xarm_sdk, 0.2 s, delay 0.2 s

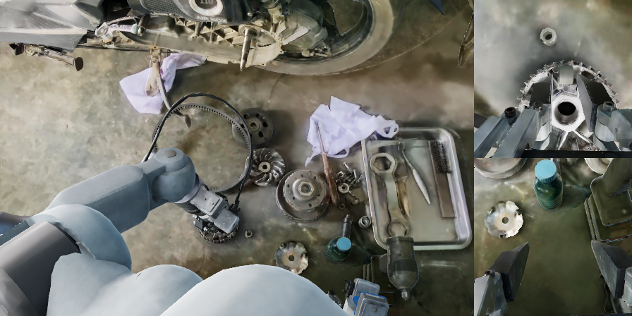R 290 -54 175, 41 22 -88, 47 -88 0, 60. L 245 240 42, 15 -36 -92, -98 -17 -9, 23. Camera 74 48 1208, 25 24 -94, 69 -73 0
right.set_servo_cartesian([290.2, -54.2, 175.2, 180.0, -27.9, 28.2])
right.set_gripper_position(503)
left.set_servo_cartesian([244.9, 240.2, 41.6, -174.4, -22.0, -82.2])
left.set_gripper_position(190)

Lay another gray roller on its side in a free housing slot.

right.set_servo_cartesian([290.3, -53.9, 175.3, 180.0, -27.9, 28.2])
right.set_gripper_position(505)
left.set_servo_cartesian([244.4, 239.9, 40.5, -174.7, -22.0, -82.3])
left.set_gripper_position(0)
